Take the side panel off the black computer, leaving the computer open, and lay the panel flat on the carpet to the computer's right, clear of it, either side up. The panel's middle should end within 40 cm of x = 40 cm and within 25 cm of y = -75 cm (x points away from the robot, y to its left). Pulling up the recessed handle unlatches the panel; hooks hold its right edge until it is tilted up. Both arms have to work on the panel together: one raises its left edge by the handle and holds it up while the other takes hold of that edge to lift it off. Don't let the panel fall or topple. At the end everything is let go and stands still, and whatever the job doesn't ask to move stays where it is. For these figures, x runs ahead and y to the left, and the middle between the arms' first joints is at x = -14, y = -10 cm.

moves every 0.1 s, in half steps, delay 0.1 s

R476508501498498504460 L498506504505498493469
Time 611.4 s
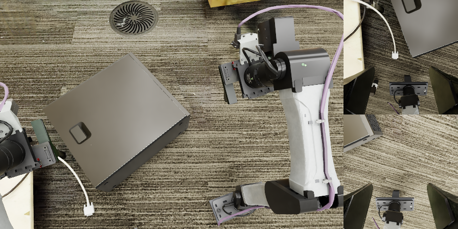C567 R550640324483588545595502531087 L415638278489586549596497527087

R452514500497496507460 L495512507510496487469
R426522502495496511475 L495518511515494478481
R414526504494496515500 L497514514521492474500
R413526507493498517500 L501506518528492475500
R412528509493500517500 L505500519530492474500
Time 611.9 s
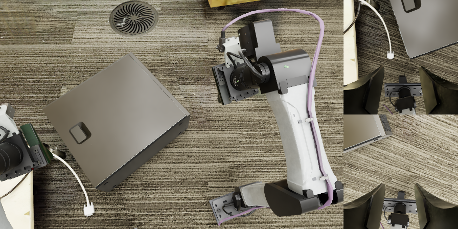C567 R538643323477588541593507536047 L413645278496586550594486532056

R407530510492500519500 L507496520533492472500
R402530507492498520500 L506494522535492473500
R427520509493500517500 L509490519528496479500
R427520509493500517500 L509488519530496480500
R420522506492500519500 L507488520531496478500
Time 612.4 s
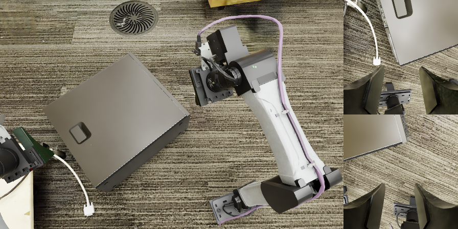C567 R524648324470588537591515538047 L412649281504580559588469535056

R403528504492496520500 L506496518530492474500
R426522502493498517500 L507488516527496481500
R425522504492498519500 L508486516528496479500
R418520505492498519500 L508484518531494478500
R402526503490496520500 L506490518532492474500
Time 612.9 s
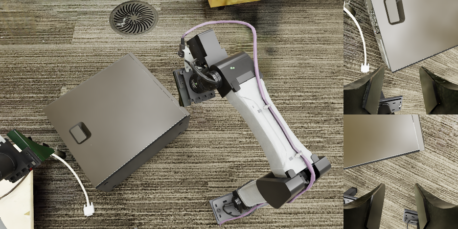C567 R510653325462586534589523540047 L410653282511573567581454537056

R421522502491496516500 L509486515527496481500
R423520503491498516500 L508482516527496481500
R419518501492498519500 L506482518530496480500
R402524501492496520500 L504488517532492474500
R422520500493496517500 L505484513527494481500
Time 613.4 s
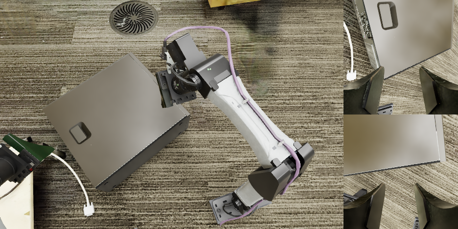C567 R495658325455585529585531542047 L410657284516565575571440537056

R421520502491496518500 L507480516527496481500
R417518503492496519500 L506476518530496480500
R402522501490494520500 L504486517532494474500
R420514500492494519500 L505482513527496481500
R417506503494496519500 L505478515529496482500
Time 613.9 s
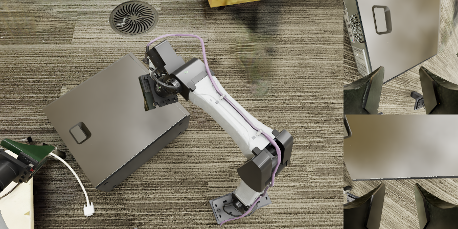C567 R482665325450584522582538542047 L409661286519555581560428535056

R412500505495496522500 L502476516530496480500
R395504502495494524500 L501484513531494476500
R418504501494494519500 L503478510527496481500
R418504501493494521500 L502478512527496481500
R412500505495496522500 L500476515530496480500
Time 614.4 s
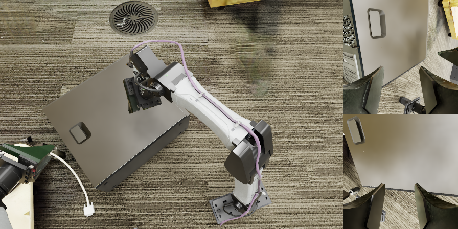C567 R470669325444581518578545543047 L408664289520544587549418530056

R394502504494494526500 L499484513531494476500
R416502500494494519500 L501478509527496483500
R416506498492494520500 L498472510526498485500
R411502500493494521500 L497470512528498485500
R396504501492492525500 L498480510527496481500
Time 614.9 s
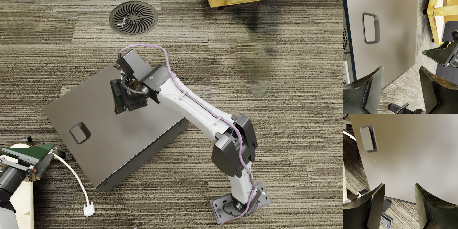C567 R456673326437576515573552543047 L407666291519533592537410524056

R415502496494492519500 L500482506524498484500
R418506494492492519500 L497478507523498486500
R413504497492492520500 L494476508525500486500
R398506501492492525500 L495486507525498482500
R420506495492492519500 L497486503519500486500
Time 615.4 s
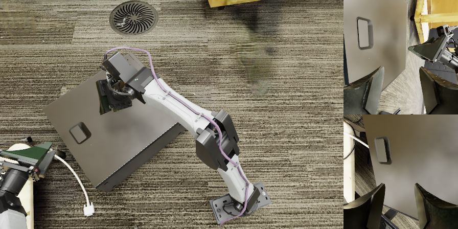C567 R441676327430571510567560544047 L407668293517522596526405517056

R421512487491492518500 L496488505519500486500
R417510487492492519500 L494486504519500486500
R407510490493492521500 L497494503519500484500
R413520481493492517500 L495494502518500483500
R428522475492494514500 L495490502518500488500
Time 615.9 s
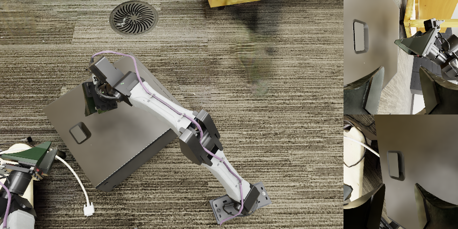C567 R427681327425566506561566544047 L406670294515514598515402511056

R442518474493496512500 L495484502516500492500
R450508479495496511500 L498486499514502493500
R456502486497496512500 L498486499513502495500
R462504487498498510500 L501490498511502494500
R467506484497498507500 L502492496509502495500
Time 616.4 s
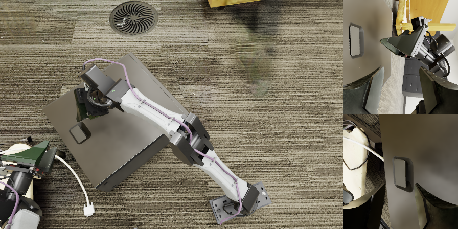C567 R420685323423564504559568544047 L405670295513507599509401505056

R470508483497498507500 L502492496509504495500
R470514483498498506500 L502494496508504497500
R471516486 L502498496506504496500
R473518487 L504498495506502496500
R478518491 L504496495505504498500
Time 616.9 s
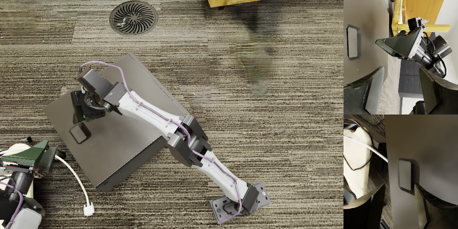C567 R417686321422563503558569544047 L404670296513503599507400503056

R483512495 L505496493
R486510498 L504496495
R486510498 L504496495
R486510498 L504498495
R486510497 L502500494
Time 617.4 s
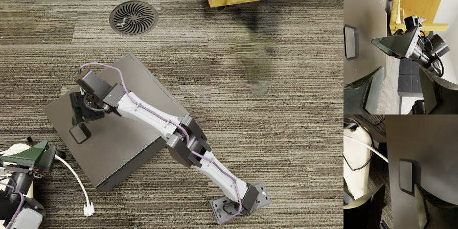C567 R417686321422563502557569544047 L405669296514502599506400501056

R488508497
R490502498
R494496500
R497490503
R497490501
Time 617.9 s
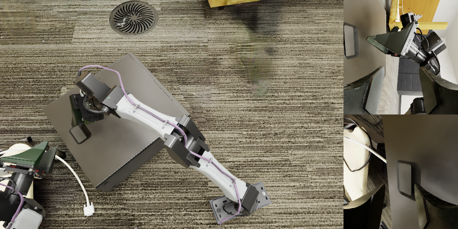C567 R415689320422562502557570543047 L405669295515501599506400500056

R499492502
hold
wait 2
R502510496
R502520494
R502536490
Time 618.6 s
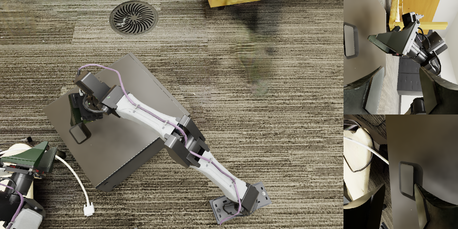C567 R414688321421561503556570544047 L405669295515501599506400500056

R502546484
R499536482
R496528483
R503522486
R511518494
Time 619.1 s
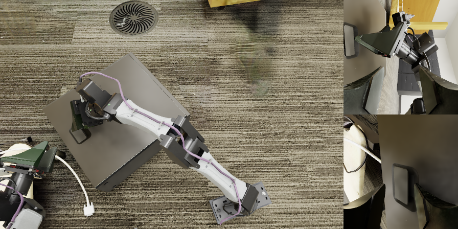C567 R412696317420560500554572544046 L405669295515501599506400500056

R515518500500502494500
R517516501500502494500
R517516501501502492500
R517516501501502492500
R517516501499502491500
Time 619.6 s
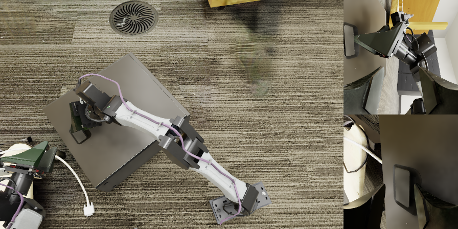C567 R411696317419559501553573544046 L405669295515501599506400500056

R518516499499502491500
R516516498499502491500
R511514494499502491500
R506514492499502491500
R503514488499502491500
R500512485499502491500
R499512487499502491500
R499516487499502491500
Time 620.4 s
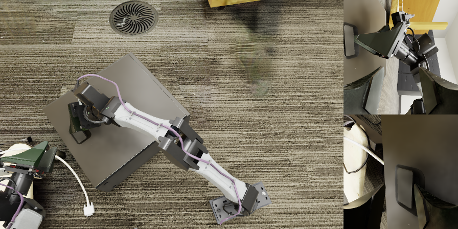C567 R411696316419559502554572544046 L405669295515501599506400500056

R497514486497502492500
R498514484497500492500
R500512485496500494500
R502512486498500495500
R503510486498500495500
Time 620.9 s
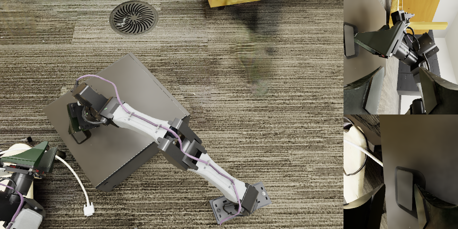C567 R410696316420560503555571544046 L405669295515501599506400501056

R503510486498498495500
R503510486498498495500
R503510486
R503510486
R505508489
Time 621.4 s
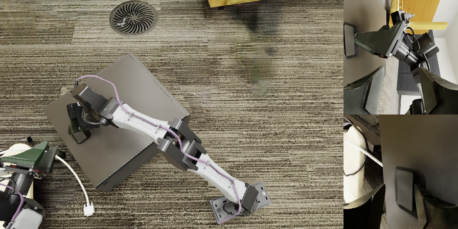C567 R410697316421561504556570544046 L405669295515501599506400501056

R504506491
R503506493
R503504493
R503504493
R503504493
R502504494
R502504494
R502504494
R502504494
R502504494
R502504494
R502504494
R501506498496500498460
R498508499496500498460
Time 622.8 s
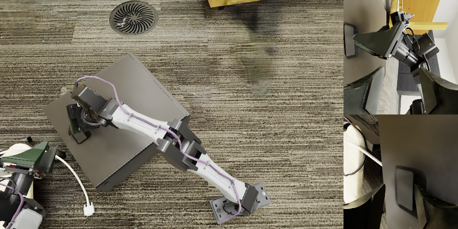C567 R411698316422563504558568544030 L405669295515501599506400501056

R490494498496498505470
R480484492496496509488
R479476493495498511490
R478470500493500512493
R479460504491500516494
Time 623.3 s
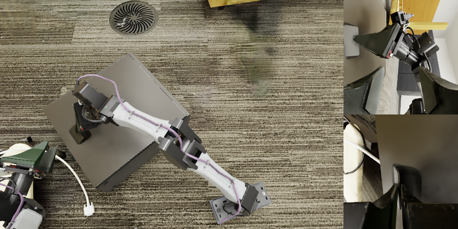C567 R411697316422563501557570543007 L405669295515501599506400501056

R478446506488502519494
R475438507489502521494
R477428510491502522494
R477420510490502524494
R476412512491502527494
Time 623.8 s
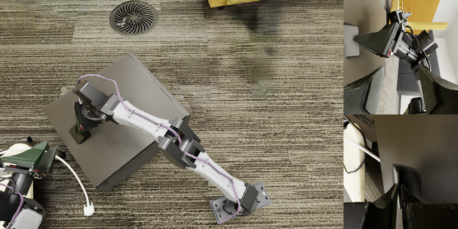C567 R411697316422563498557572539007 L405669295515501599506400501056

R481388514489502532494
R486366514487502538494
R494346515484502543494
R492348514487502542494
R491348516495502539495
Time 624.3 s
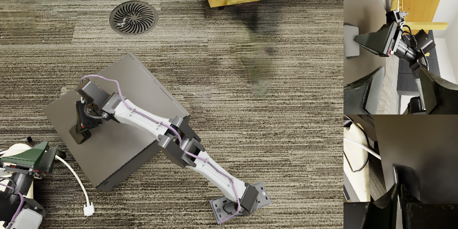C567 R411697316420559493555577532006 L405669295515501599506400501056

R491348516499504534495
R491348516502504533495
R491348516502504533495
R491348516502504533495
R491350511502502533495
R490352509502502531495
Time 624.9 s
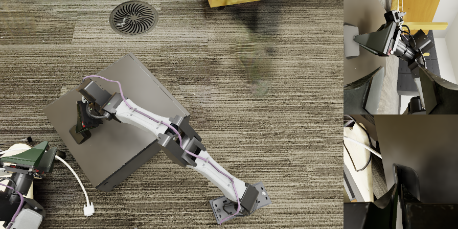C567 R412696316419558492554579530006 L405669295515501599506400501056

R490356509505502530495
R496352509504502532495
R497376512508504529495
R499406513507504525495
R493442512510504517494
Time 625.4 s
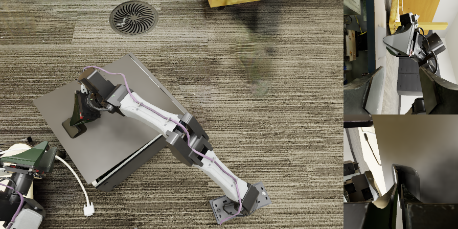C567 R413677317413547489544587524007 L405669295515501599506400501056

R488466513512504513494
R488476514515504511495
R488476514515504511494
R488476514515504511494
R488474514515504511495
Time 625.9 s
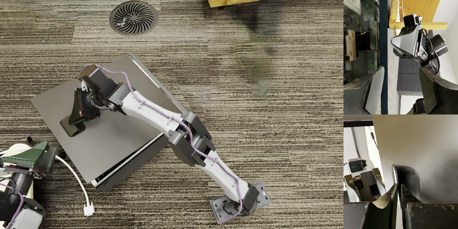C567 R414676316412546488543588522007 L405669295515501599506400501056

R488474514515504511494
R488474514515504511495
R488474514515504511494
R488476514516504509495
R488478513514504508495
R491482511512502507495
R493486508511502505495
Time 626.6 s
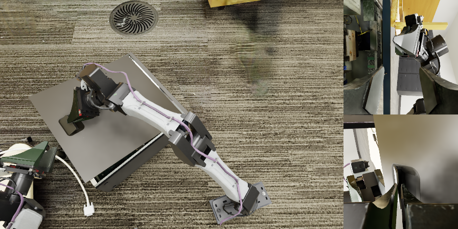C567 R413674317411544490540588524006 L405669295515501599506400501056

R495490507509502504495
R496494505508500501495
R498496504506500500495
hold
hold
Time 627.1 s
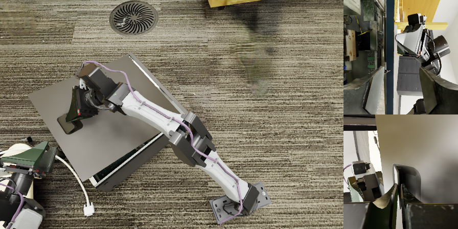C567 R412674318410543492540588527006 L405669295515501599506400501056

hold
hold
hold
hold
hold
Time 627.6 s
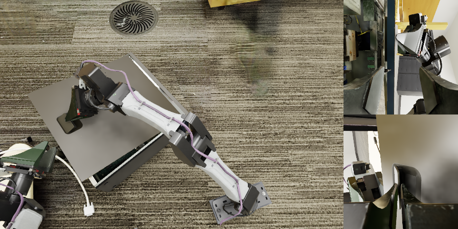C567 R412673318410542493539588528006 L405669295515501599506400501056

hold
R503504499
R503506499
R503506497
R503506497 L508508512500506500500
R503506497 L517516522498510499500
R503506497 L532528539499520497500
R502506496 L541528552502528501500
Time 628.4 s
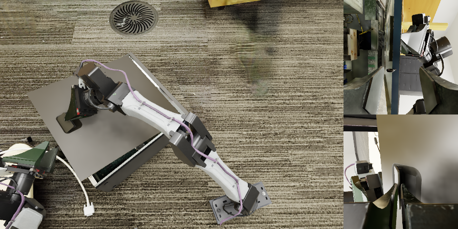C567 R412673318410542493539588528006 L406673296517503598502400503056

R502506496 L534514544504524506500
R502506496 L529498540509522510500
R503506499 L528488537510522513500
R501506498 L530490538510524513500
R502506496 L531490534509522510500
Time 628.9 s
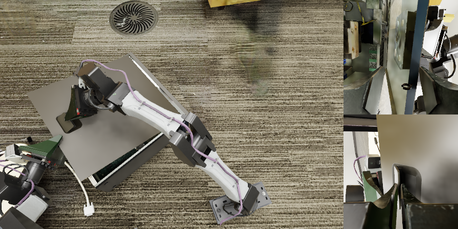C567 R412673318410542493539588528006 L412678304528505596500400505056

R502506496 L528488527509520510500
R502506496 L527486524509518510500
R501506498 L523484522509516510500
R501504498 L521486517509514510500
R503504499 L521488517508514507500
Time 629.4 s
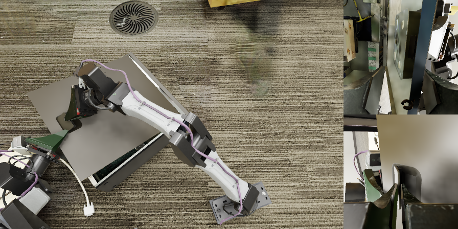C567 R412673318410542493539588528006 L415678307534504594500400504056

R501506498 L520488519508514507500
R502504496 L521486522508516507500
R502504496 L517484518508514507500
R501504498 L514486512508512507500
R501504498 L512488507508510507500
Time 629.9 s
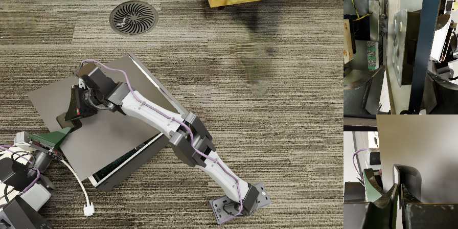C567 R412673318410542493539588528006 L417678309536504593501400504056

R501504498 L512490507506510507500
L512490507506510507500
L512490507506510507500
L511492505506508507500
L507496503505506504500
hold
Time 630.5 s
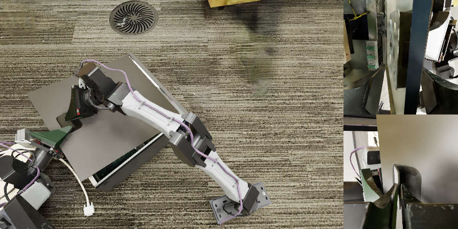C567 R412673318410543493539588528006 L418677310540503592503400502056

hold
L500494500
L500496500
L500496500
hold
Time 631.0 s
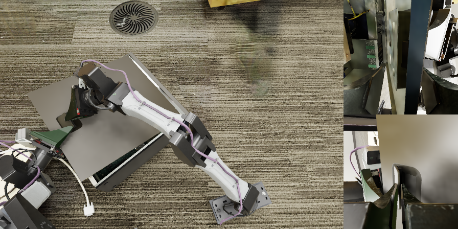C567 R412673318410543493539588528006 L418677310540502591504400501056

hold
hold
L500498500500500500460
L498500499500500500460
L500500500500500500460
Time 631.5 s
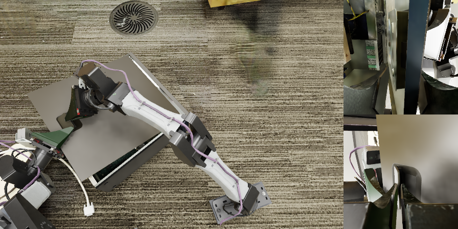C567 R412673318410543493539588528007 L418677310541502591505400500029

L498498499499498497472
L498498499499498497472
L498498499499498497472
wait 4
R500500500500500500518
R502500501500500500518
R510494508500500500515
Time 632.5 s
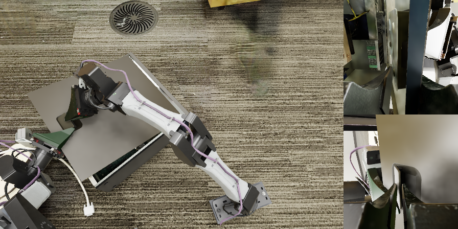C567 R412671318409541491538589527024 L419677310541502591505400500028

R516500519 L499496502
R533488531 L499496502
R550474542506502496500 L499496502
R570464555509508495500 L497496501
R582460564514514493500 L497496501498500499490
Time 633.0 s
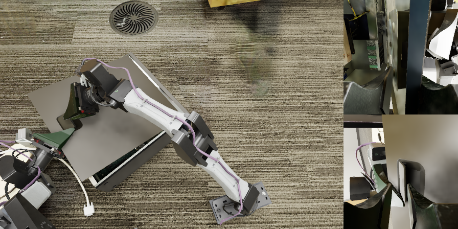C567 R416664320408538489534590526025 L419678310540503592505400501028

R581494561513518484500 L497494501
R578562558508520471500 L496490498497502507490
R550634547497518460500 L498486499501502509490
R529670540490514455500 L498482499503504510476
R514670534490512457500 L499468502508506512478
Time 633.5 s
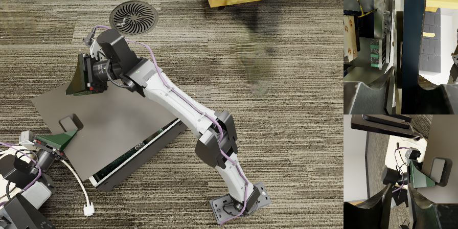C567 R427642326404529498527590533025 L419682309539508592500400509020

R511660531493512460500 L499462502514506514480
R509658532492512462500 L499458502515506515481
R509658532492512462500 L498454504517506518482
R509642532493512465500 L498456504515506517482
R531612545498518469500 L499456502512506518490
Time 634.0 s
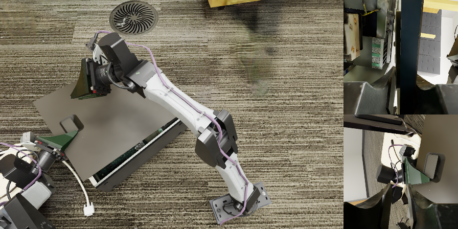C567 R428649326406535497532589532025 L419682309539509592500401510018

R553578554501522472500 L497460501509506519490
R554542548504520480500 L498468499508506516490
R561492547511520489500 L497480497502504516490
R564460539516518493500 L496490494498504514490
R575438537518520494500 L495492491494504515490
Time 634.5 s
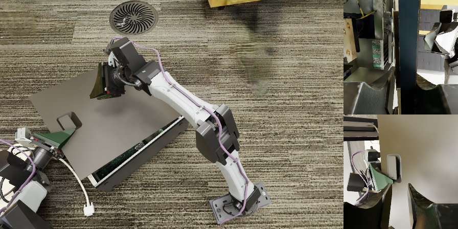C567 R438663335413549506549583526025 L418677310540511591511401507020

R561434530516516498500 L495498491492502510490
R565436531517516496500 L494504489491500505490
R570448531516518493500 L492508484490500503490
R579456535515520491500 L490508483489500500490
R566460529512516492500 L490508483490500498490
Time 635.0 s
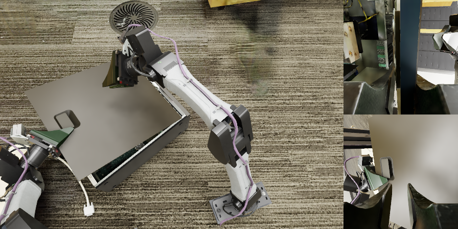C567 R450656343415550518553580527025 L417675310539516590519402509019

R568452530513516495500 L489506480493500495490
R568450530514516493500 L486504477494500493490
R577442534516520493500 L484498476497500492490
R565444527515516495500 L486496477497502492490
R567436527517516496500 L486492477499502491490
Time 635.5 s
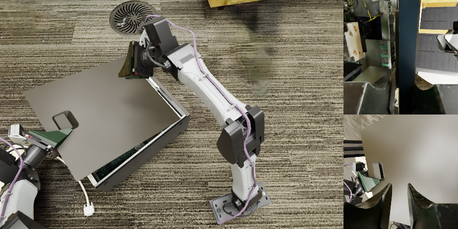C567 R463652350420553528560576525025 L416676309539519590521403511017

R568436528518516494500 L485488474501500487490
R579434535520520493500 L484484472502500486490
R564434528519516495500 L486484475503502488490
R568430524519518495500 L489476478505502487490
R572428519519518495500 L492468482509504484490
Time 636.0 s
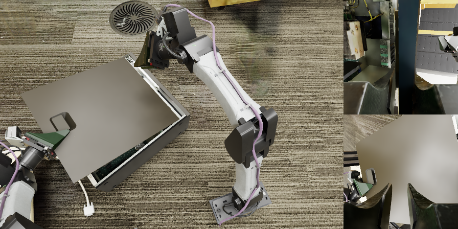C567 R475649357425555537565573523025 L414675307538519590519403512017

R584428522518520492500 L492462482511504483490
R567434515518516494500 L492462482511504485490
R571438505516516492500 L494458482514504486490
R577444493515516489500 L495456481518506488490
R591444490514520486500 L497452481521506487490
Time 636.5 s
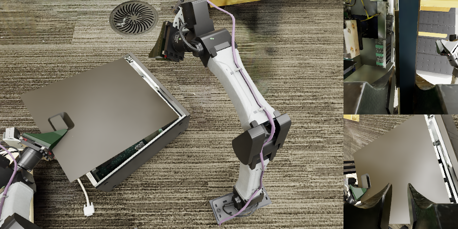C567 R488643361431556546570568521025 L413672308538516591512401512020

R575452490513518488500 L498460480517506490480
R577462486510518487500 L503468477515508489478
R579476483506518485500 L505472478513508490476
R595478480505520483500 L514474476511512485475
R580478483506518485500 L518482477508512486474
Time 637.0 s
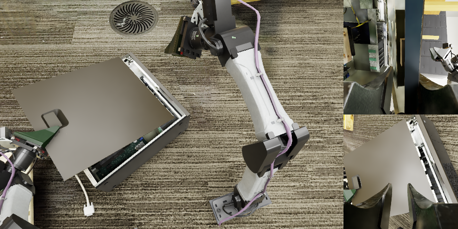C567 R503638360440558555576563517025 L410667308535509593510401506028

R579472481509518484500 L521486476507514488473
R581472477507518483500 L521492476505514489472
R596474477508522481500 L522494477504514491490
R581476481506518485500 L525498476503516488490
R580476479507518483500 L527498476501516487490
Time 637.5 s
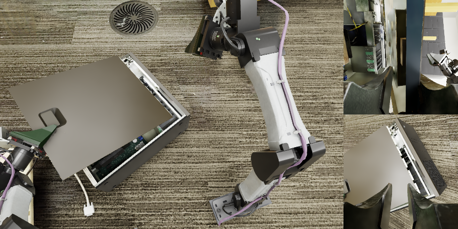C567 R518634358451561563582556510025 L409666308534507594510401503029

R581476477507518483500 L526498478500516489490
R594474476506522481500 L523496481501514492490
R578474478507518483500 L519496486500512494490
R577474475507518483500 L513498490500508496490
R579472476507518483500 L507498494
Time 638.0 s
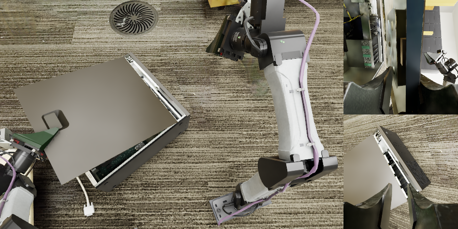C567 R532632356462563568587550503025 L412665305540504591506400502029

R594468476508520481500
R578470478507518483500 L497506503
R575466470508516481500 L494510504
R574460461508518481500 L494510504497496497490
R590456455508522480500 L494510504497496497490
